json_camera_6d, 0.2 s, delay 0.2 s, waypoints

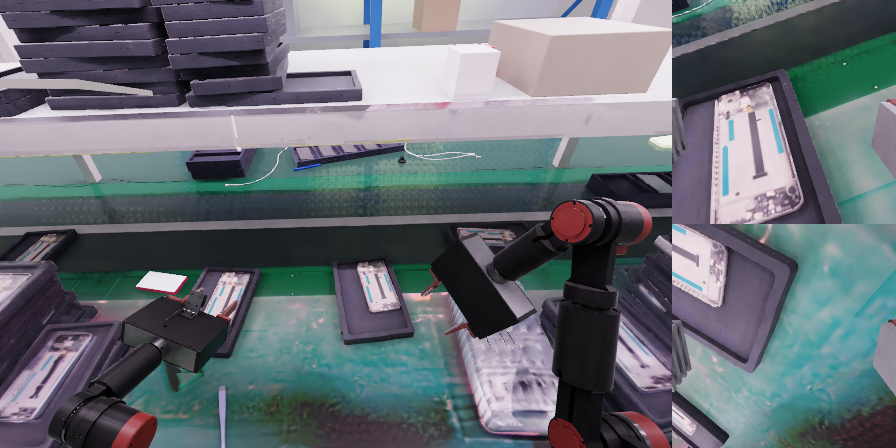R 193 161 595, -28 56 78, 43 80 -41, 70. L -248 157 656, 20 -24 95, 94 31 -12, 70. Base. Head 0 37. Camera 640, -4 -80 -60
{"right": {"position": [0.193, 0.161, 0.595], "rotation": [0.856, -0.226, 0.464, 0.435, 0.800, -0.414], "gripper": 0.070}, "left": {"position": [-0.248, 0.157, 0.656], "rotation": [0.268, -0.918, -0.293, 0.942, 0.314, -0.122], "gripper": 0.070}, "base": [0.000, 0.000, 0.000], "head": [0.000, 0.652]}

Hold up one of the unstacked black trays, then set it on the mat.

{"right": {"position": [0.193, 0.160, 0.595], "rotation": [0.855, -0.227, 0.466, 0.436, 0.801, -0.411], "gripper": 0.070}, "left": {"position": [-0.248, 0.156, 0.656], "rotation": [0.268, -0.917, -0.296, 0.942, 0.315, -0.120], "gripper": 0.070}, "base": [0.020, 0.001, 0.000], "head": [0.000, 0.653]}
